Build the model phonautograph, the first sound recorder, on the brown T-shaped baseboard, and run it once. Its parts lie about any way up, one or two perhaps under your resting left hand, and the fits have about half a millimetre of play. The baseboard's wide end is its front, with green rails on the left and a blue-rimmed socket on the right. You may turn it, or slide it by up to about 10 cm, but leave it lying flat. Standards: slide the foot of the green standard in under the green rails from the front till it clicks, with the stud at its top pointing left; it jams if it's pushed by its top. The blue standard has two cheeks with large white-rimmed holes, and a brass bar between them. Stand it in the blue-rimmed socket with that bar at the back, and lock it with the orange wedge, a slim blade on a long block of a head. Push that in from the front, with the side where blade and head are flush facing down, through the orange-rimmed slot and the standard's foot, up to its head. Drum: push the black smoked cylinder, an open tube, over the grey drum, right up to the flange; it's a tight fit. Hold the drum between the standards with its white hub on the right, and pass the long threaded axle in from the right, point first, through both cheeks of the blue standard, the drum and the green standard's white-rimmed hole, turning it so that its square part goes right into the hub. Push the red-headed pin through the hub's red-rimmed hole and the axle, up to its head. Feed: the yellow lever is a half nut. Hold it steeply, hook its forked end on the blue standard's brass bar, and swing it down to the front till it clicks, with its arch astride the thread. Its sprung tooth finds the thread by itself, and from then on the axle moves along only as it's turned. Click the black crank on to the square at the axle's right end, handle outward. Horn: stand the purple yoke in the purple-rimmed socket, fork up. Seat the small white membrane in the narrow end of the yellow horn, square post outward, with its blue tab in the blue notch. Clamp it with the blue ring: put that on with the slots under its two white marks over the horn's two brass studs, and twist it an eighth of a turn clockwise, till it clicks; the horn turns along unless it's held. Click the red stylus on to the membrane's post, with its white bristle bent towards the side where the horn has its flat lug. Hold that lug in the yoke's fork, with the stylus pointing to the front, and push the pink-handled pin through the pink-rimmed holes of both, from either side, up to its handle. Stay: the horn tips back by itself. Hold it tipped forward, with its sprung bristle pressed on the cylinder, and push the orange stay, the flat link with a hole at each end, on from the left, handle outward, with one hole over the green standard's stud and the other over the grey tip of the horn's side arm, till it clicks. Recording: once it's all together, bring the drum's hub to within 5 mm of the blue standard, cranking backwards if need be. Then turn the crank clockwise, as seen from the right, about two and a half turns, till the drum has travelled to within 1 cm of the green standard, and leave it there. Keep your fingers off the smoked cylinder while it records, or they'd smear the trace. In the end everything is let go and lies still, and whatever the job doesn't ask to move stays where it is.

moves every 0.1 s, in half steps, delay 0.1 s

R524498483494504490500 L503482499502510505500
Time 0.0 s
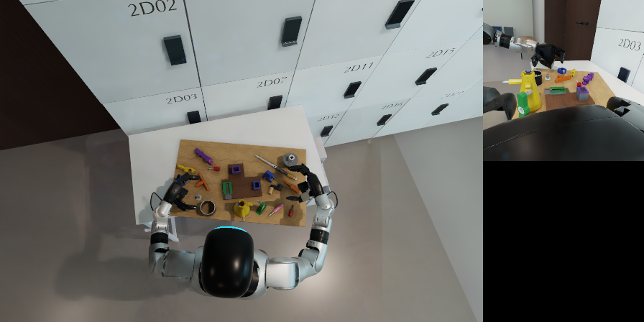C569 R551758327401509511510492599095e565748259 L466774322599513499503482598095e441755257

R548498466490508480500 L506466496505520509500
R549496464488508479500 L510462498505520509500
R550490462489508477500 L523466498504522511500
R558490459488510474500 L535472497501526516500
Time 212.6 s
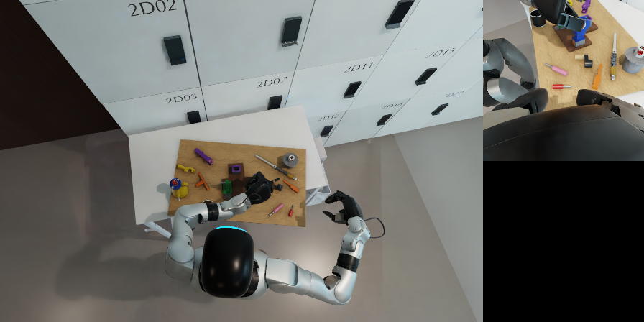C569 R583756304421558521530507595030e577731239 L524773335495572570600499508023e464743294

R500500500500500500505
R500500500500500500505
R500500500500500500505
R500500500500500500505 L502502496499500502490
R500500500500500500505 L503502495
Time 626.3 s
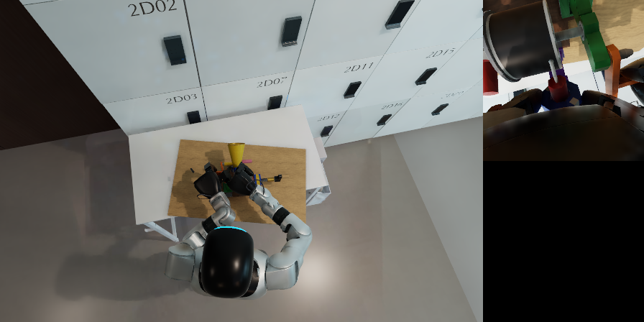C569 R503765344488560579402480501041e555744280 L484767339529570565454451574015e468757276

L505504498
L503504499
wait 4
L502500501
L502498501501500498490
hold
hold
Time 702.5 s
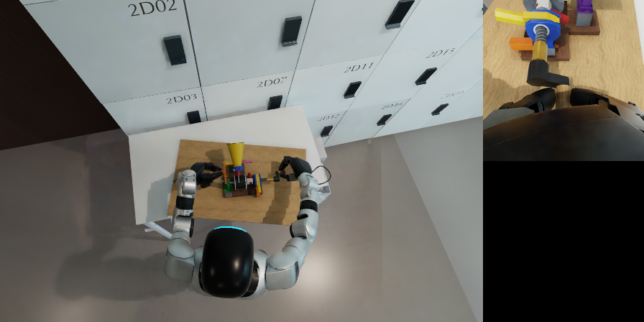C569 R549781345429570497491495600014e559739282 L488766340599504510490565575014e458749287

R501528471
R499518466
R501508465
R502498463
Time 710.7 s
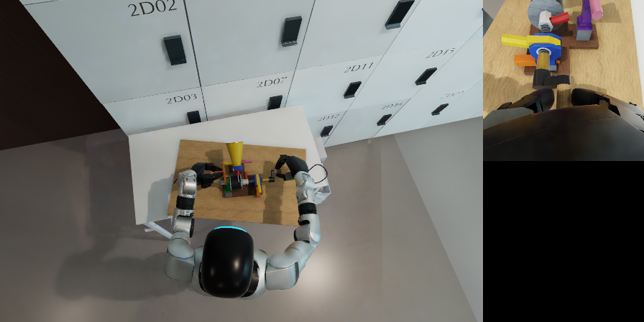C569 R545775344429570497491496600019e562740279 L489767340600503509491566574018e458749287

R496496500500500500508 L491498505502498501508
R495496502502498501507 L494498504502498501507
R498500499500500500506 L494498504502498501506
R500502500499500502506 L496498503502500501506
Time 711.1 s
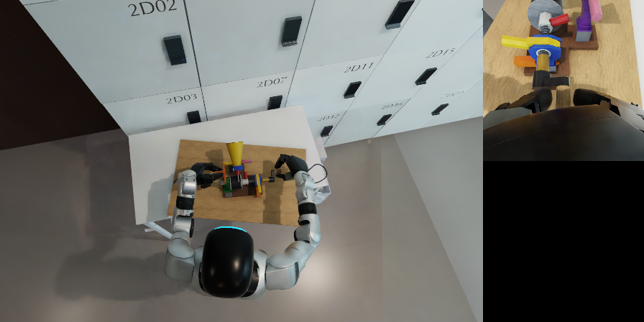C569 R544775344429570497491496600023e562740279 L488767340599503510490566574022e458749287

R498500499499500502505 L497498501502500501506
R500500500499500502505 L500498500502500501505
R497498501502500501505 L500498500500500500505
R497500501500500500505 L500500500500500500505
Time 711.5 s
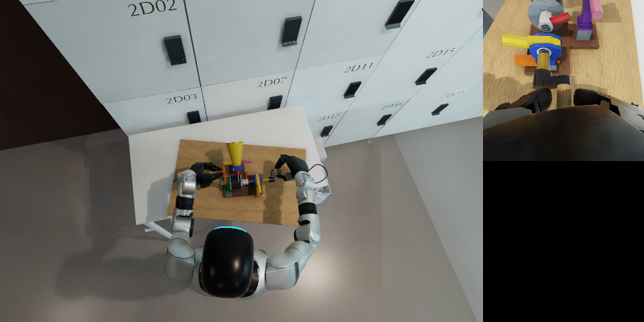C569 R545775344429570496491496600023e562740279 L488766340599503510490565575023e458749287

R497498501500500500505 L500502500499500502505
R500500500500500500505 L500502500499500502505
R499500502500500500505 L500502500499500502505
R499500502500500500505 L500502500500500500505
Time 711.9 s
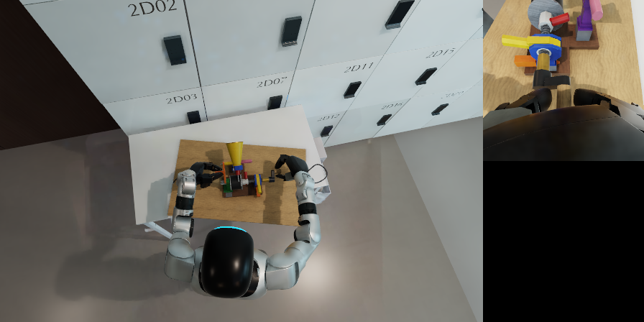C569 R544775344429570496491496600023e562740279 L488766340599503510490565575023e458749287

R500500500500500500505 L500500500500500500505
R500500500500500500505 L500500500500500500505
R500500500500500500505 L500500500500500500505
R515486501500500500505 L481498497500500500505
R529472501500500500505 L462498497500500500505
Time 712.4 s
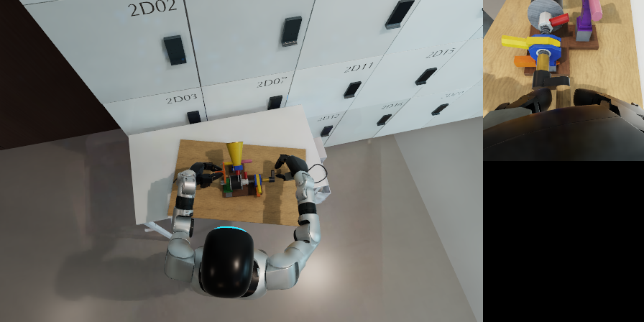C569 R545775344429570496491496600023e562740279 L487767340599504510490566575023e457749286

R537466493499502502505 L452496488504502502505
R539470484498506504505 L455494483507504504505
R541474467499510506505 L457492470513504509505
R546476451498514508505 L456490463518506513505
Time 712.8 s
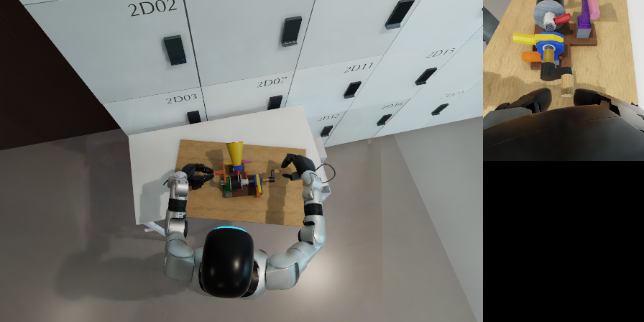C569 R551771343429570497493497600023e566738276 L479767338599507511487564576023e451750284

R550472444498516508505 L452488457521506517505
R547466445500516509505 L450484458523508518505
R546466447499516511505 L449484459524506519505
R547468445499518511505 L449484459524506519505
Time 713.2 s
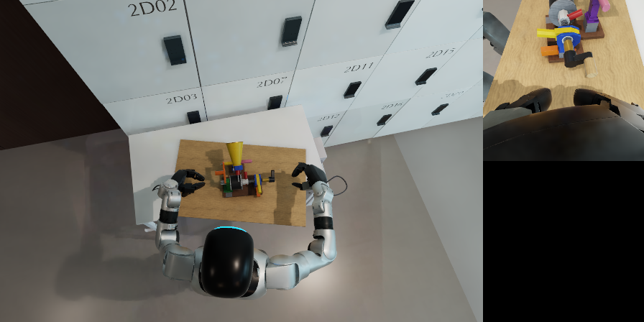C569 R560768332427568502502499600023e572737265 L470766330598516507485555582023e444752275

R551466447499518511505 L447484458524504519505
R551468447500518509505 L444484459523504520505
R552466448500518509505 L442484458523504520505
R554466444500518509505 L441484458525504521505
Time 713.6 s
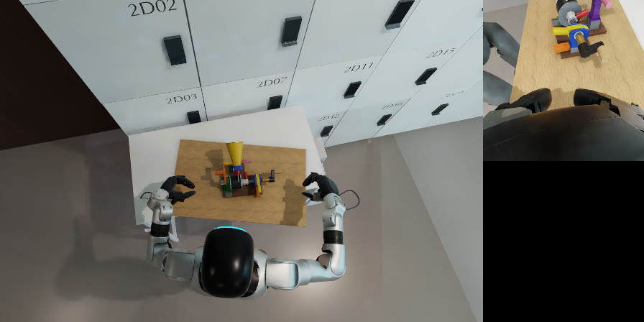C569 R568764322424564508513502599023e576735254 L462765322596526506483543588023e439752265

R552464448500518509505 L442484458525504521505
R549466450503516508505 L439484457525506521505
R546466456504516506505 L434482452526506524505
R540472464502512505505 L441484458523504520505
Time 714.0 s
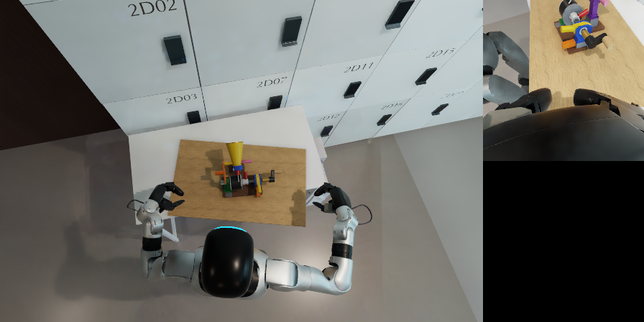C569 R577761312422560515523505597023e578731245 L452765314593537507481530594023e436751253

R536474468500510504505 L441482456525506521505
R533478469501510503505 L441484456525506521505
R531484473499510502505 L447486458522504519505
R519486485502506501505 L450488465519502516505
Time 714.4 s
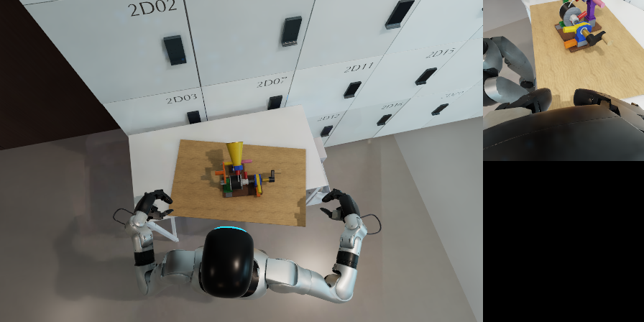C569 R582758306421558520528506596023e578729240 L443763306588546509483515597023e436749243

R511492492500504500505 L456490467516502512505
R509496495500502500505 L459492469513500511505
R507498495500502500505 L464492473511500510505
R507500495498502499505 L474494481507498508505
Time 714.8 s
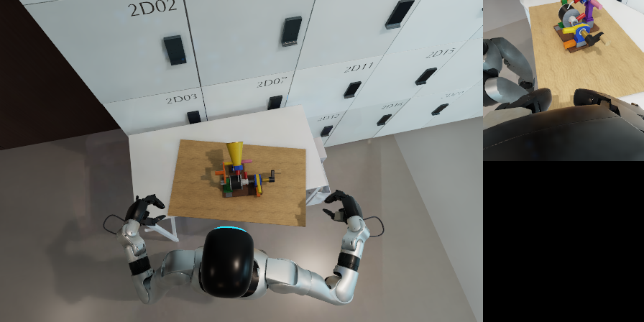C569 R583756305421558521529505596023e578729239 L437762301585551511484505599023e437748238

R505500494497502501505 L477496482505498507505
R504500497499502502505 L479496483504498506505
R504500497500502500505 L476496481504498506505
R504500497498502499505 L477496480505496504505
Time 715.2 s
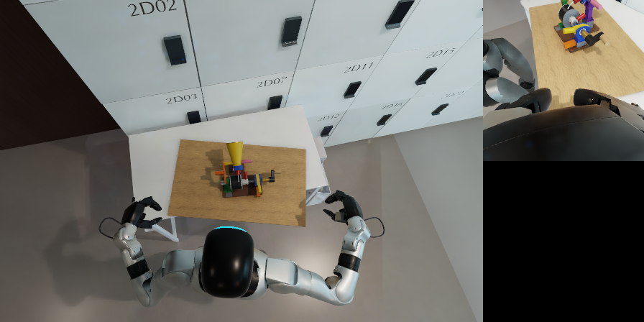C569 R583756305421557521530506595023e578729239 L435762299583554512485501599023e437747236

R503500499500500500505 L478496481505496504505
R500500500500500500505 L478496481505498504505
R499500502500500500505 L482496487503498504505
R497500501500500500505 L486496488501496503505
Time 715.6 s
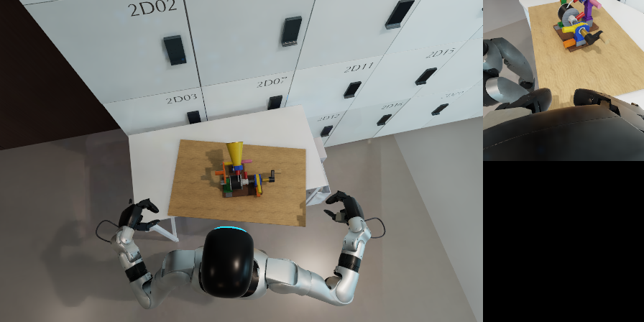C569 R584756305421558522530506595023e578729239 L433762297582556513486498599023e438747235

R500500500500500500505 L489496490499496502505
R500500500500500500505 L491496491499496502505
R500500500500500500505 L491496491499496502505
R500500500500500500505 L491496491499496502505
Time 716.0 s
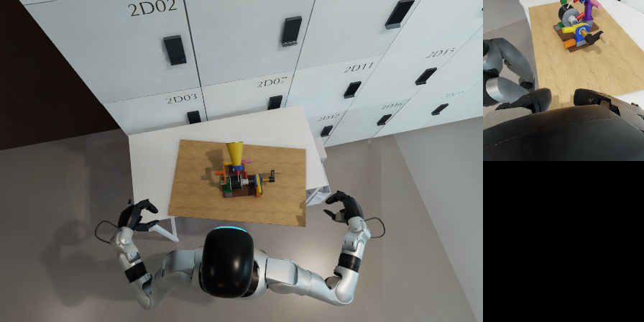C569 R584756305421558521530506595023e578729239 L432762297582556513486498599023e438747234

R500500500500500500505 L494498495500498500505
R500500500500500500505 L496498498500498500505
R500500500500500500505 L496500498500500500505
R500500500500500500505 L496500498500500500505
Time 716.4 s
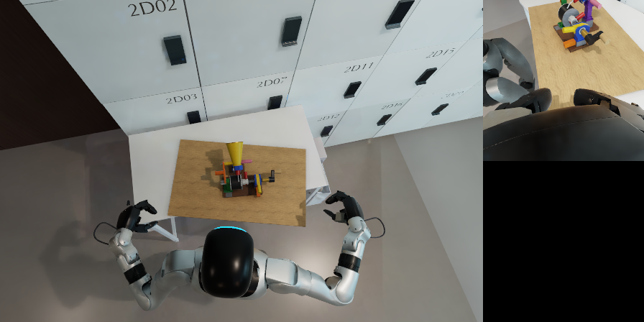C569 R584756305421558521530506595023e578729239 L432761296582556514484498599023e438746234

R500500500500500500505 L498500499500500500505
R500500500500500500505 L500500500500500500505
R500500500500500500505 L500500500500500500505
R500500500500500500505 L500500500500500500505
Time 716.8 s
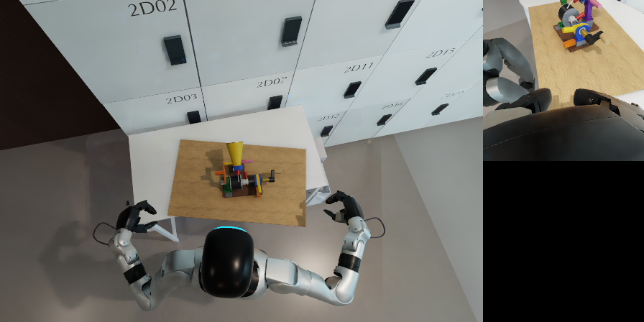C569 R584756305421558521530506595023e578729239 L431761296582556514484498599023e438746233

R500500500500500500505 L500500500500500500505
R500500500500500500505 L500500500500500500505
R500500500500500500505 L500500500500500500505
R500500500500500500505 L500500500500500500505
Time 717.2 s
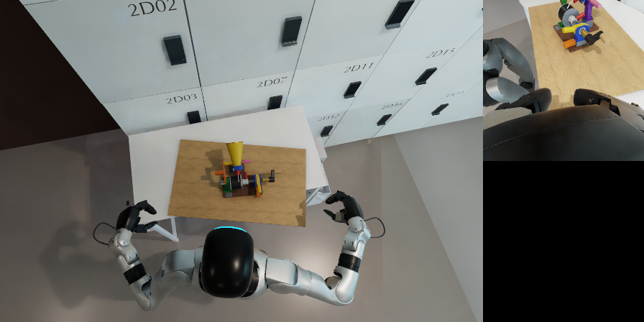C569 R584756305421558521530506595023e578729239 L431761296582556514484498599023e438746233

R500500500500500500505 L500500500500500500505
R500500500500500500505 L500500500500500500505
R500500500500500500505 L500500500500500500505
R500500500500500500505 L500500500500500500505
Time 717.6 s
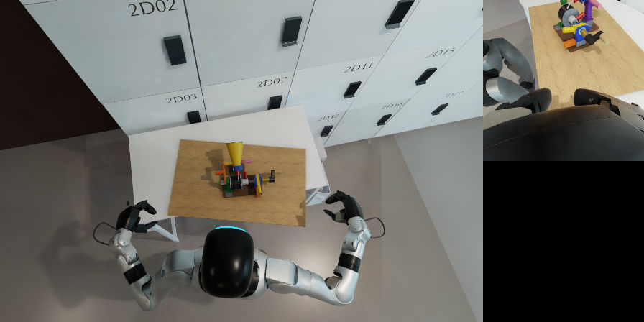C569 R584756305421558521530506595023e578729239 L431761296582556514484498599023e438746233

R500500500500500500505 L500500500500500500505
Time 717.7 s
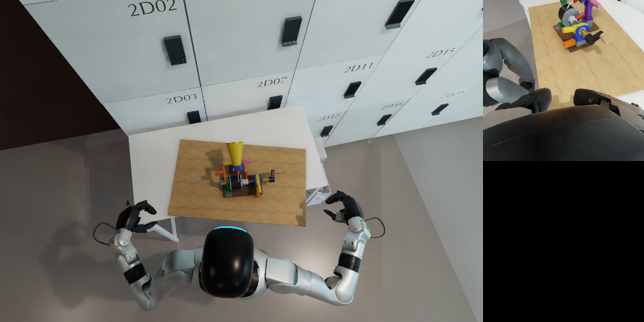C569 R584756305421558521530506595023e578729239 L431761296582556514484498599023e438746233

done
